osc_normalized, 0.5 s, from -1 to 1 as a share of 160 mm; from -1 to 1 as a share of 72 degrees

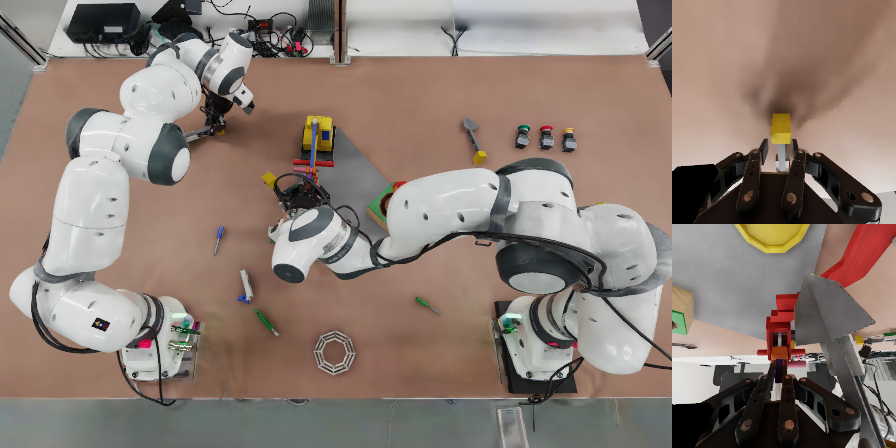R 372 101 166, 86 -7 -50, 8 100 0, 12. L 645 464 37, -22 49 -84, -91 -42 0, 38. Camera -83 20 1058, 34 0 -94, 0 -100 0

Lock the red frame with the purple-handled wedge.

[0.018, 0.018, 0.109, 0.002, -0.017, 0.000, 0.42, 0.000, 0.000, -0.001, 0.000, 0.000, 0.000, 0.12]
